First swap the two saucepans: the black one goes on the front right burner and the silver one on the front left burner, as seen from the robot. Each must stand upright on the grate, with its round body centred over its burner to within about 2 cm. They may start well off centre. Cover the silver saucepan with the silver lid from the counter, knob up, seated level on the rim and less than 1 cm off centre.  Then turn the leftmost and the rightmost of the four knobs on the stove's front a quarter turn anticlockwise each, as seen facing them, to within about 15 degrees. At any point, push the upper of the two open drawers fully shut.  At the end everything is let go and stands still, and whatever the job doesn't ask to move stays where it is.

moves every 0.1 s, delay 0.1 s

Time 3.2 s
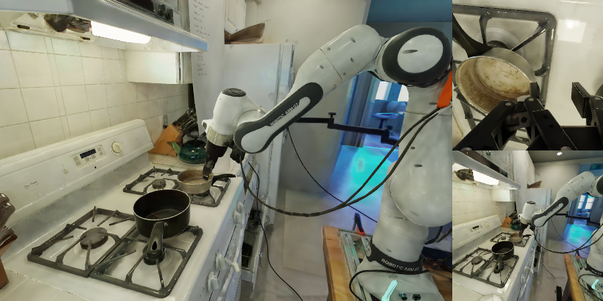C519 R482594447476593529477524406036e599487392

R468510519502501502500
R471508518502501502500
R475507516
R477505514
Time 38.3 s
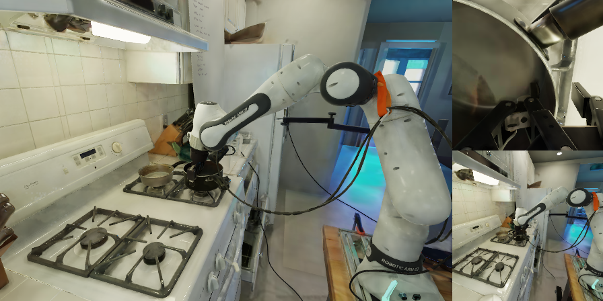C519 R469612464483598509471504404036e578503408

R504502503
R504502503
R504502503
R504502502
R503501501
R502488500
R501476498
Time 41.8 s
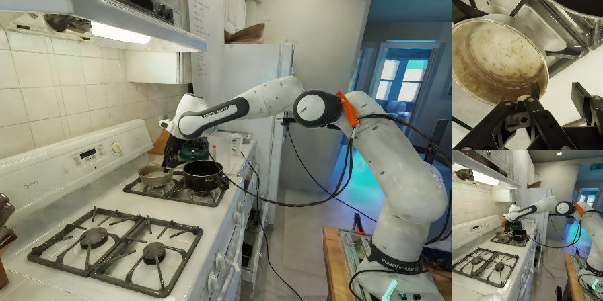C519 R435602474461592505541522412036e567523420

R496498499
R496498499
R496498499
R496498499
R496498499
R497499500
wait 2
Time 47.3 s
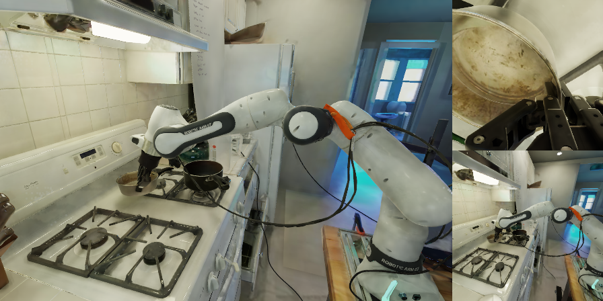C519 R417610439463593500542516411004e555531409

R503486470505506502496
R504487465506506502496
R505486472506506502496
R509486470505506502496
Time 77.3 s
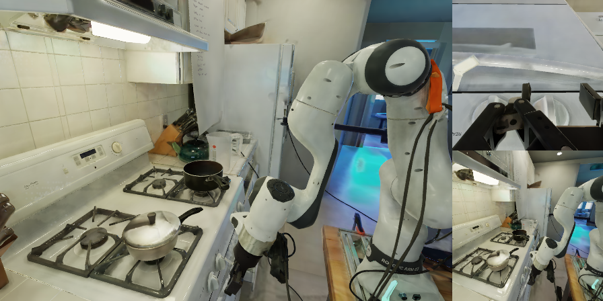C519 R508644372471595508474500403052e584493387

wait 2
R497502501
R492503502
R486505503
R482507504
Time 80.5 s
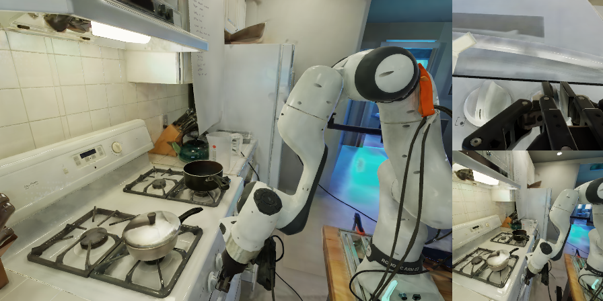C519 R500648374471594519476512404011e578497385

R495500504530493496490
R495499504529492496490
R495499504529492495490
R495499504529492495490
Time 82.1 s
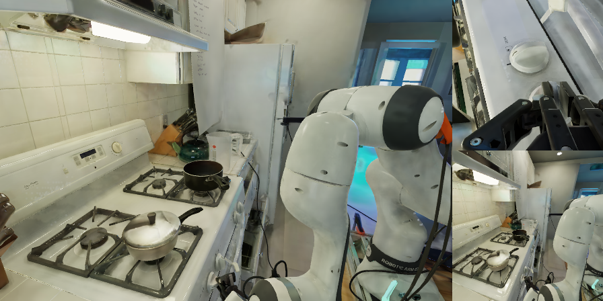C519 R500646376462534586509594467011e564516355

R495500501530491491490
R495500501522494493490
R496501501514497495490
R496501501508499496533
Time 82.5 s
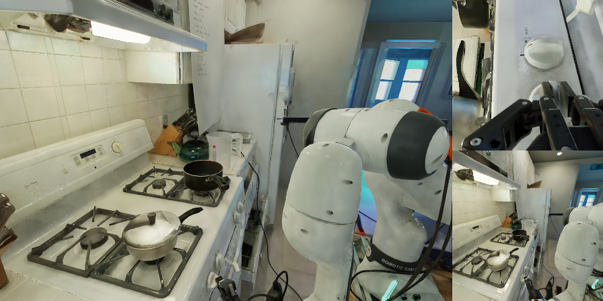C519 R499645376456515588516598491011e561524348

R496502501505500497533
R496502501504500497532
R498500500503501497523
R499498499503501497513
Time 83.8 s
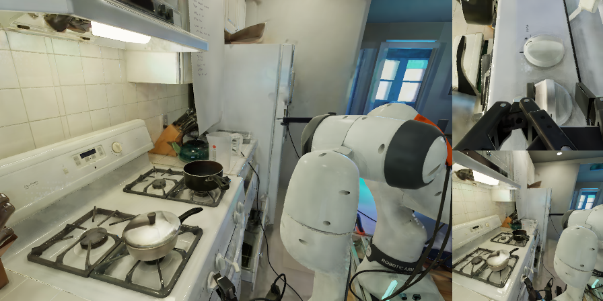C519 R498647377455513588518598495044e560526346

R501496499502501498500
R501497499
R502497500
R502497500
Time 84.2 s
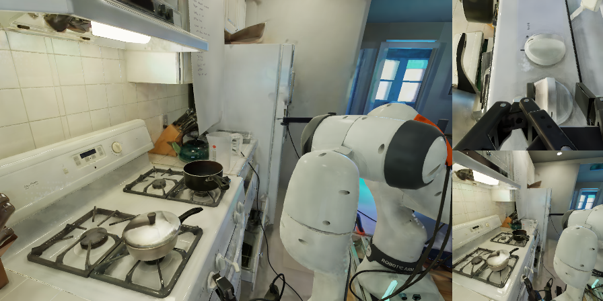C519 R498647377455513588519598495044e560526346

R502497500
R502497500
R502497500
R502497500
R503497500
R503497500
R503498500
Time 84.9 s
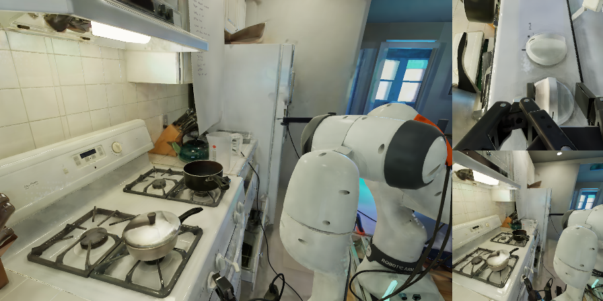C519 R498646377455512589520598496044e560526346

R503499499
R502499499
R502499499
R502499499
R502499499
R502499499
R502499499
R501499498
R501499498
hold
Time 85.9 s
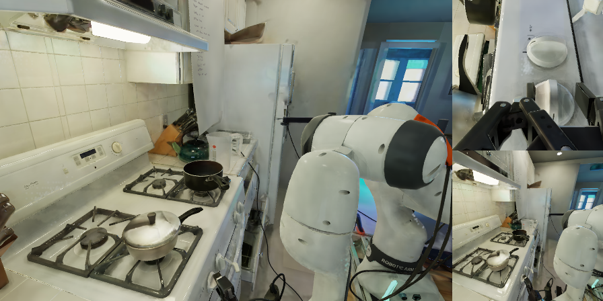C519 R498646377456512589519598496044e560526346

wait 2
R512497496
R525495493
R536492499497500500510
R544488508494501500510
R544485516492501502508
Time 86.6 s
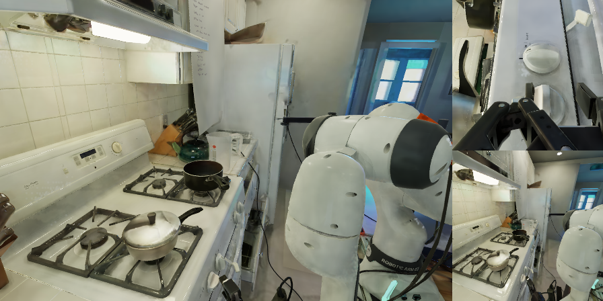C519 R504646375457513589521598496050e561525346

R537484529487503502500
R531487539483504501500
R528490547479505500500
R521492540482504501500
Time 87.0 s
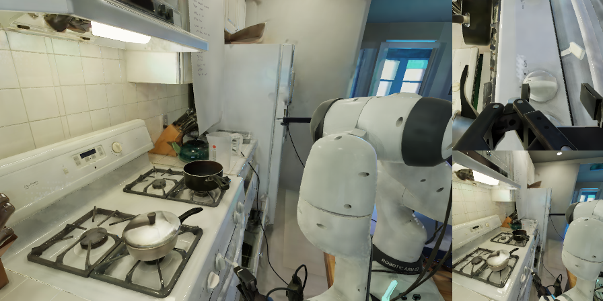C519 R514643381460519590521597489054e565517350

R519491540482503501500
R520493540482502501500
R523494543480503501500
R520495534484502502500
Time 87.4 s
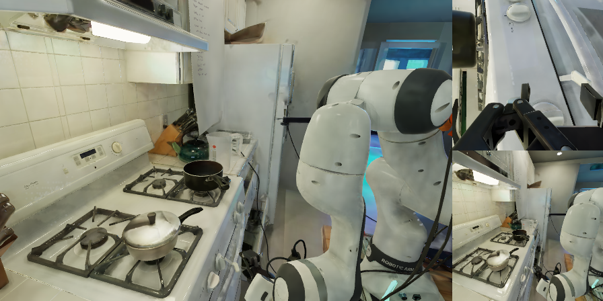C519 R520642395466534588521594472054e571506361

R521493535483502502500
R522494535482502502500
R525494539480503501500
R522494532484503501500
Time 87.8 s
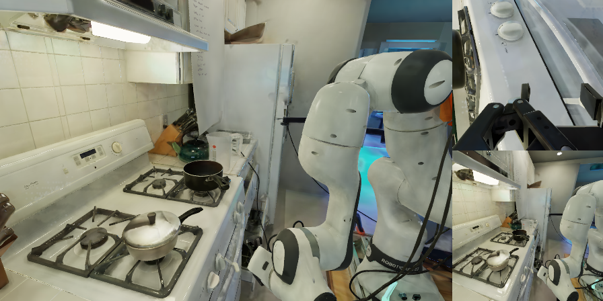C519 R524640406470545584520589459054e577498370

R523493533484503501500
R523493532483503501500
R526494536481503501500
R522494529484502500500
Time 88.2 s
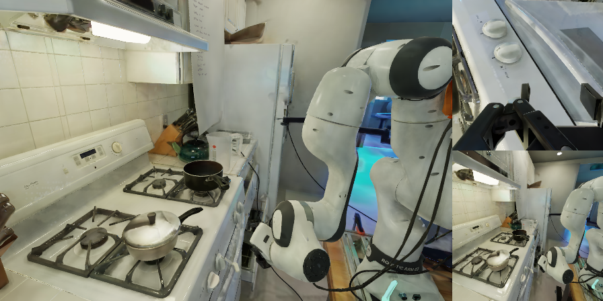C519 R528639417473556578517583447054e585492378

R524493530484503500500
R525493530483502500500
R526493534481503499500
R523494526485502499500
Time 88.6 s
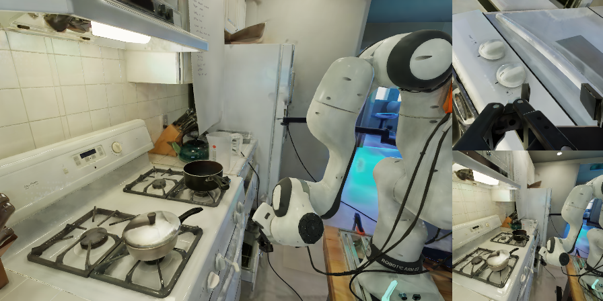C519 R532638427476565572514576436054e593488384

R522497527484502499500
R521502527482502500500
R521506529481503499500
R516517531481504499500
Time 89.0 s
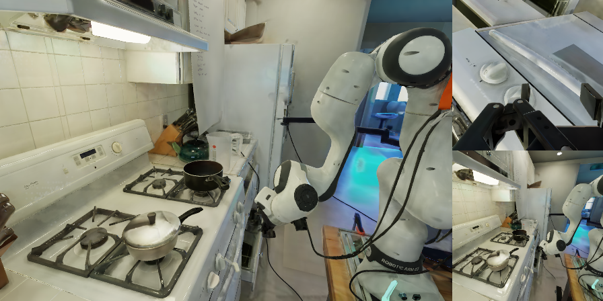C519 R538638439481576562511564424054e599487391

R509526529481504498500
R505536526481504498500
R500542527478505500500
R496544530476507502500
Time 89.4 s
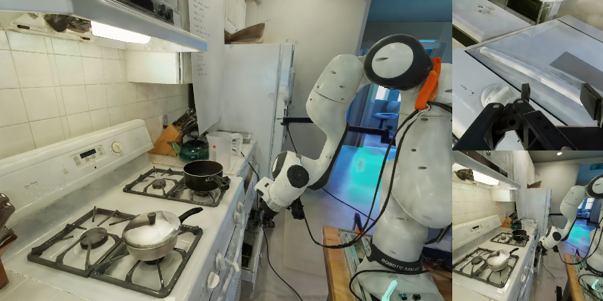C519 R540643449484585550507552415054e596490398

R495534531475509507500
R494523531475511510500
R494510527476512513500
R494501523477512514500
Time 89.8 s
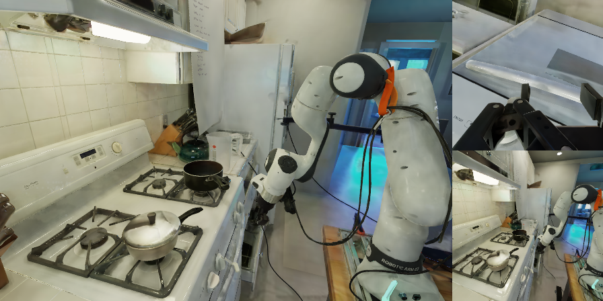C519 R537649460480592534494533406054e590497411

R496498513482509511500
R498496509484507510500
R498496505485506509500
R497496502486506508500
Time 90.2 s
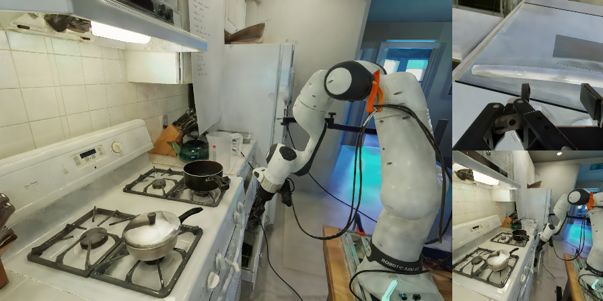C519 R535647467472593524483519403054e594500421

R500497501488505506500
R501498499489504506500
R500498498489504506500
R501497498489504506500
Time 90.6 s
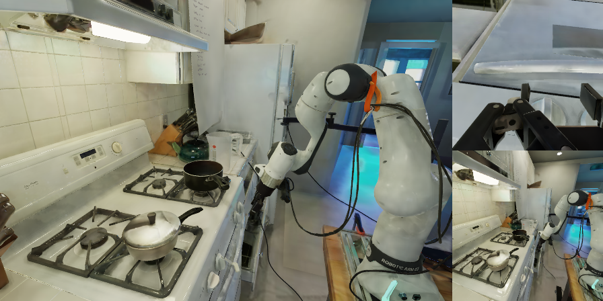C519 R534646470468593519478512403054e598502426

R502497499490504505500
R502497498490503505500
R501497497491503505500
R501499495492502504500
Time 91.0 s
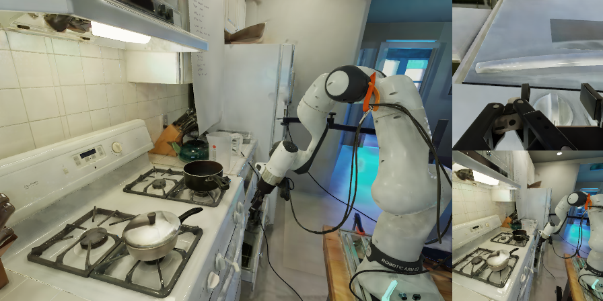C519 R534644472465592515475506403054e600503429

R502500494493501502500
R503500492494500502500
R503500492494500501500
R504500491495500501500
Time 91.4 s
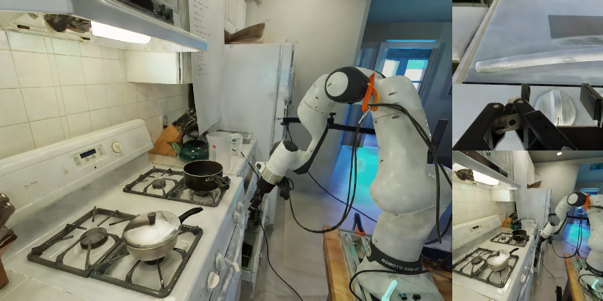C519 R533644472463592514474505404054e600504430

R504500492495500501500
R505500492495500501500
R505500492495500501500
R505500492495500501500
R505500492495500501500
R505500492495500501500
R505501494496500501500
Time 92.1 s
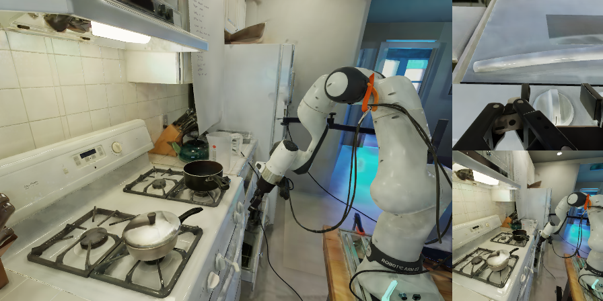C519 R533644471463592513474503403054e600504430

R505501496
R503501498
R501500497
R500499497
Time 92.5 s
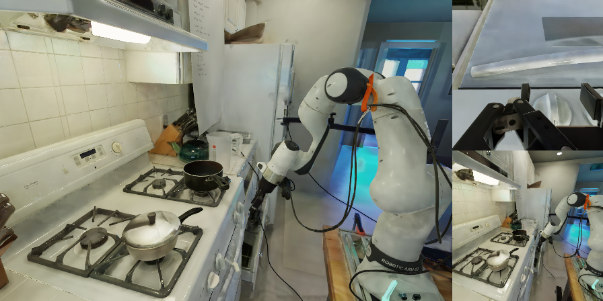C519 R534645471463592511473500404054e601504431

R499499497
R499499497
R499499498
R499499498
R499499498
R499499498
R499499498
R500499498
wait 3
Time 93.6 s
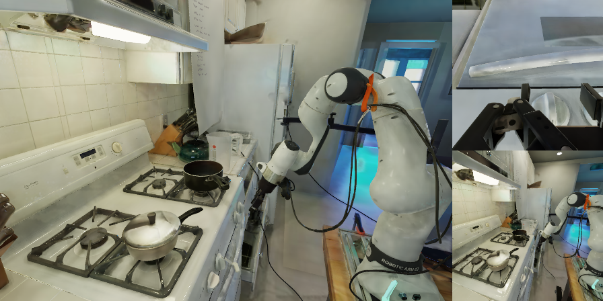C519 R534644470462592510474500404054e601504431

hold
R496501500
R491503501
R485506503
R482507504
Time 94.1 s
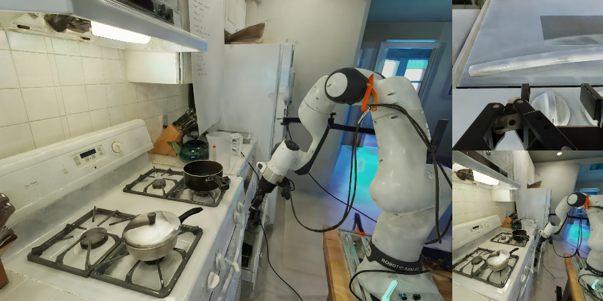C519 R533644470462592510473500404054e601505431

R482508504
R485508504
R487507504
R489506504
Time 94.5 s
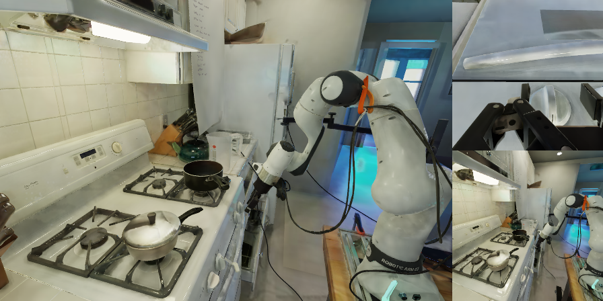C519 R528646471462592510475500403054e597507432

R489505504
R490505504
R491504503
R492504503
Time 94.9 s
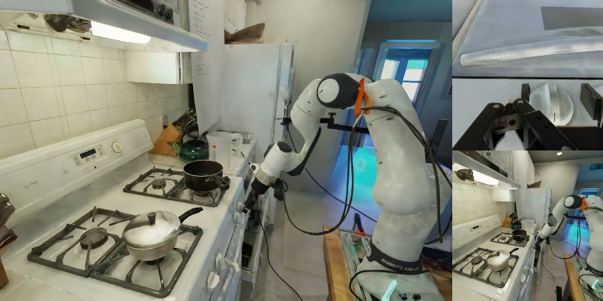C519 R526647472462592510476500403054e595508432

R494503502499502499460
R495503502499502499460
R496502502500502499460
R497502502500502499460
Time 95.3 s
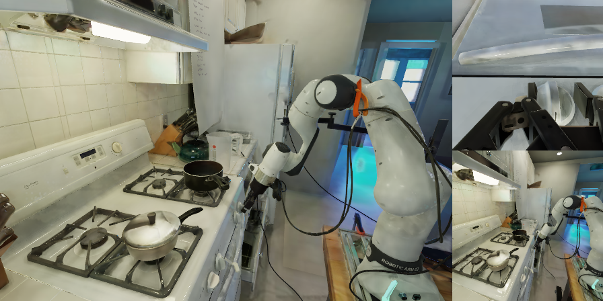C519 R525648472462592510476500403031e594509432

R498501502500502499469
R498501502500502499479
R498501501500502499488
R498501501500502499489
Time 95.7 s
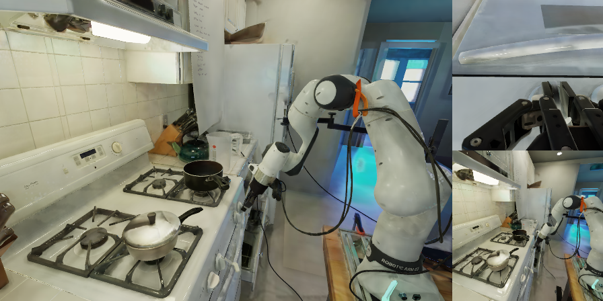C519 R525648472462592510476500403011e593509432

R498501501500502499489
R498501501
R498501501
R498501501
R498501501
R498501502508500499490
R498501502516498498490
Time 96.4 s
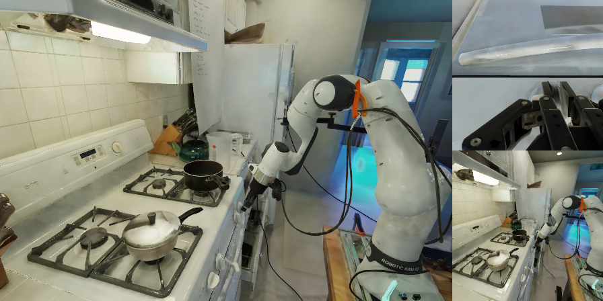C519 R525648472462592510475500403011e593509432

R498501503524496497490
R498501503529494496490
R498501503531493496490
R498500503531493496490
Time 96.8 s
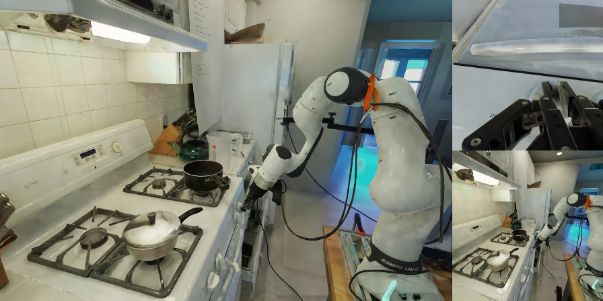C519 R525647473464589529479522405011e600504430

R498500503531493496490e498488484
R498500503530493496490
R498500503530492496490
R498500503530492497490
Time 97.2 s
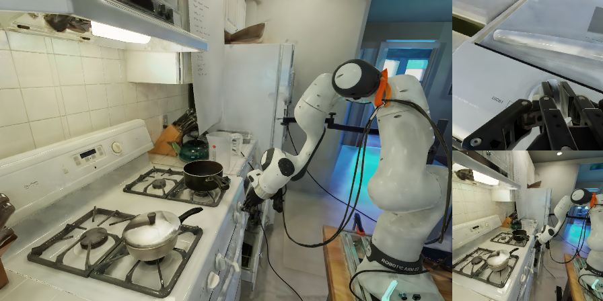C519 R525647473465579550487549414011e600501426

R498500503530491497490
R498499502530491497490
R498499502529490496490
R498499502529490496490
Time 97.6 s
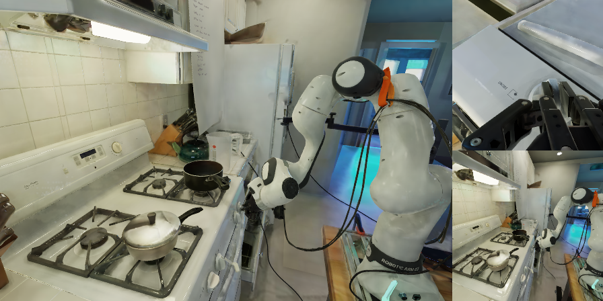C519 R525647474463566566494569428011e596501423

R498499502529489494490
R498499502529489493490
R498499501528488493490
R498499501528488493490
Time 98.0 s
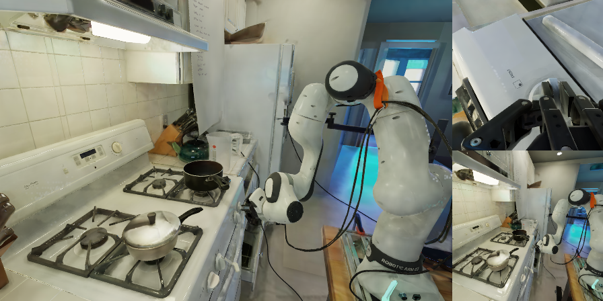C519 R525646474460547578502586449011e590504424

R498500501528488492490
R498500501529489492490e466529504
R498500501529489491490e462531500
R498500501528489491490
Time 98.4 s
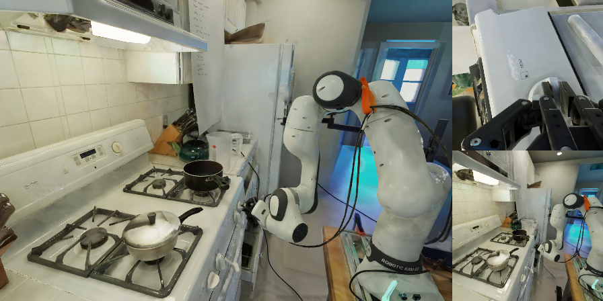C519 R525646474454528584511596475011e583510426

R499500501520492493490
R499501501513495495490e484516500
R499501501507497496533e492509500
R499501501504498497533
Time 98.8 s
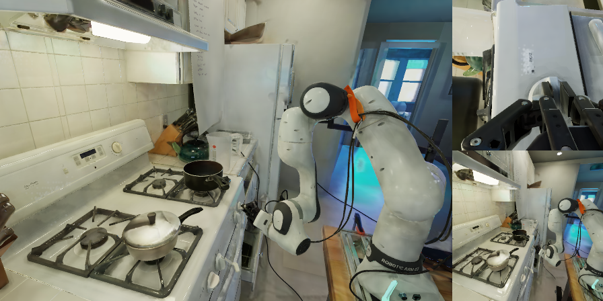C519 R524645474449514585517598494012e575517424

R499501501503498498532
R499500500503498498523
R499499499503498498513
R499498498503498498500
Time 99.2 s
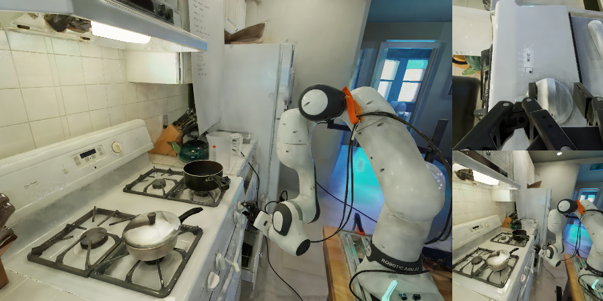C519 R525646475449514585518598494045e574518424

R498497498503498498500
R498496498503498498500
R499496499
R500496499
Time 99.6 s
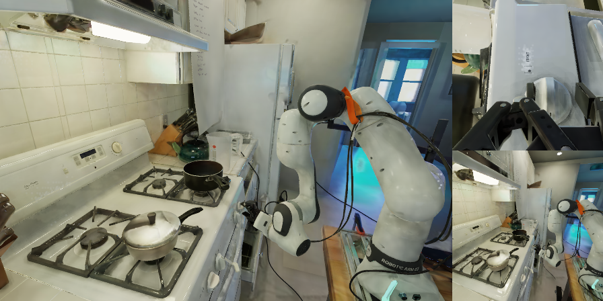C519 R524647474449515585519598495043e574518424

R500496499
R500496499
R500496499
R500496499
R500496499
R501497499
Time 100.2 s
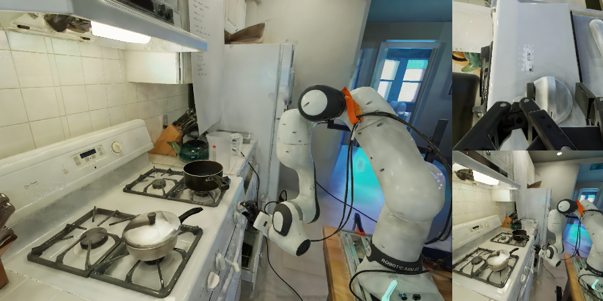C519 R524646474448514584520598496043e574518424

R502498499
R502499499
R502500499
hold
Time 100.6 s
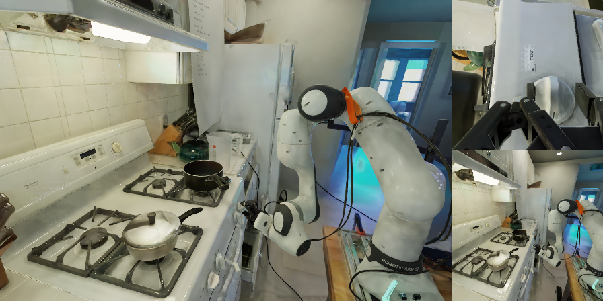C519 R524646474448513584520598497043e574518424

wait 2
R513497497
R526495493
R537499501498502503500e499494493
R542503512495503505500e498497494
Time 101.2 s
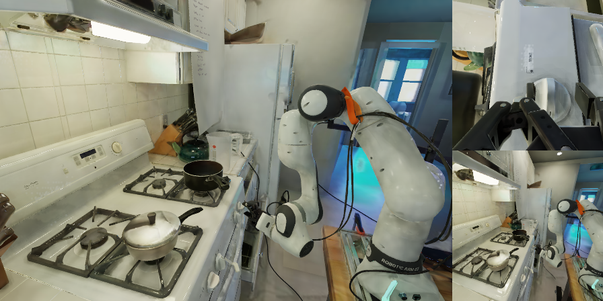C519 R529646473448513585521598498043e574518425

R536503517495503507500
R524508524494503509500
R514514530493504510500e490510499
R509521536492505510500e486516499
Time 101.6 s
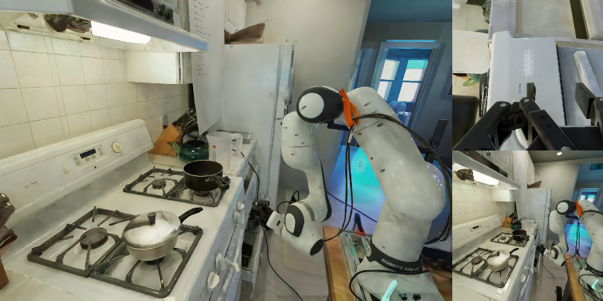C519 R539648479450514586516598494043e573519425

R503522530492504508500
R499526532492503508500
R499529535491503508500e482523498
R502532541491503508500e481526499
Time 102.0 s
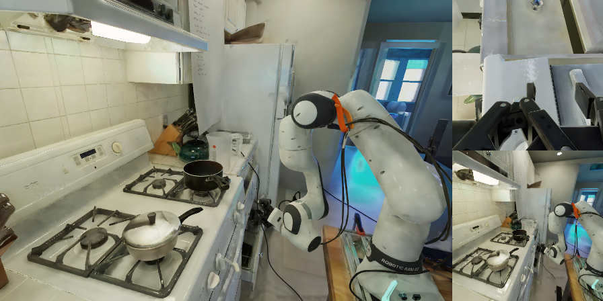C519 R542652489453514587508599488043e571523426

R501527533492503507500
R499528533493502506460
R499530535493501505460e481529497
R502532541493501505460e480533497
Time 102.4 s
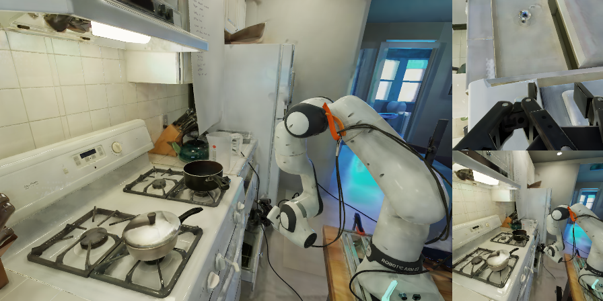C519 R544659499454516587503599483031e567529427

R500526534494501504470
R497527534495499503479
R498529536496498502489e481537495
R500531542496498501500e481542495
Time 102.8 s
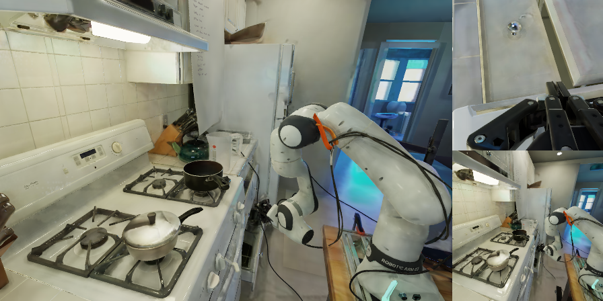C519 R546665509453517586501598481000e563537427

R499527534497499501500
R496529533498497500500
R496531535498496499500e483547492
R498532542498495498500e482555489
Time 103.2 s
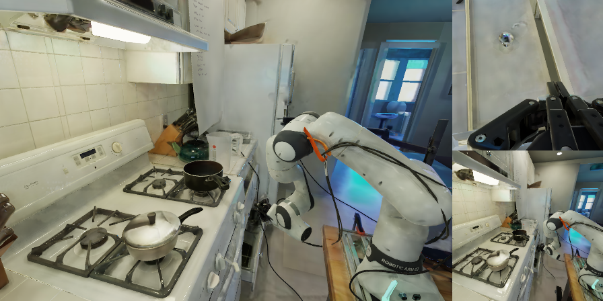C519 R547671519451517585503598482000e560547427

R497527535498496498500
R494528535499494497500
R494531536500494497500e491557490
R497532541500494496500
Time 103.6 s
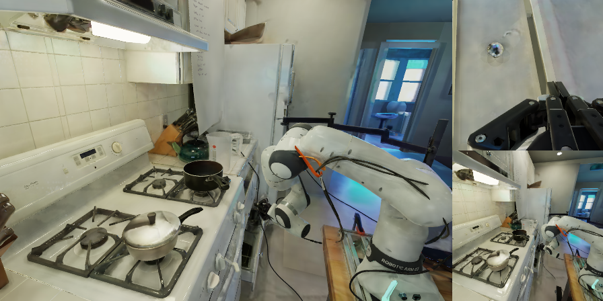C519 R548676528447517583507598484000e557558425

R496528534499495497500
R493527532499495498500e499553491
R490525530498496498500e500549490
R487522528498497499500
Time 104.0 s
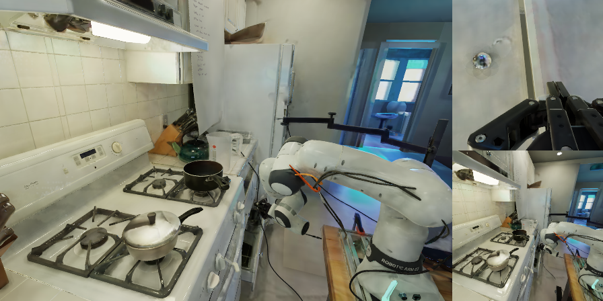C519 R549683539443518580513598488000e557572425

R487519525498498499500
R490515520
R491512517e502527492
R492509516498502502500e501523492
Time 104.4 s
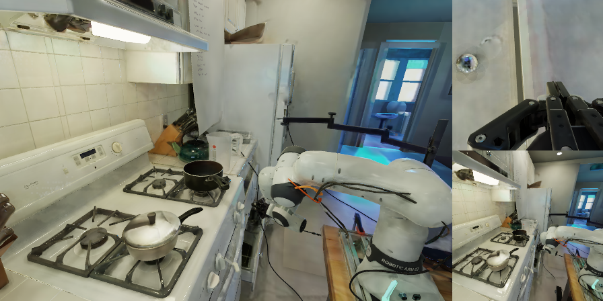C519 R546687544440519578517598489000e558580424

R491507515498502502500
R489506512498502502500
R491505511498503502500
R491504511498504502500
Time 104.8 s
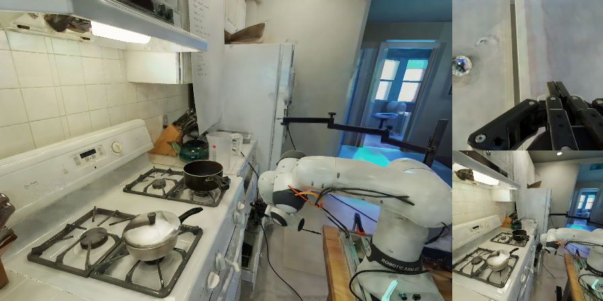C519 R544688547439519577517598489000e559584424

R492503511497504503500
R494503510498504503500
R497502509498504503500e500509496
R499502508498504503500e500508496
